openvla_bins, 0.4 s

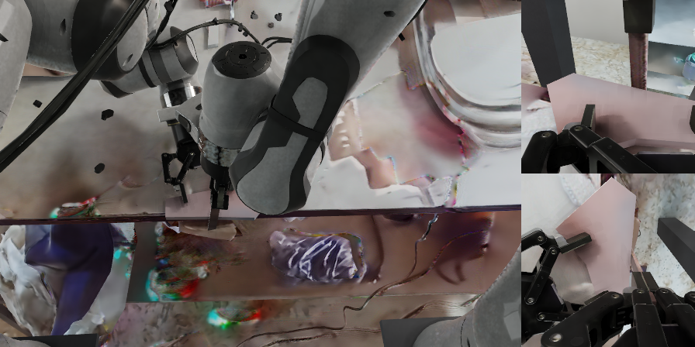R -78 42 851, -16 53 83, 0 85 -53, 5. L -101 47 932, 27 96 -10, -95 25 -19, 88. Camera 833, 3 -54 -84

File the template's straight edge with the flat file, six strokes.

95 128 128 128 128 128 0 128 128 128 128 128 128 255
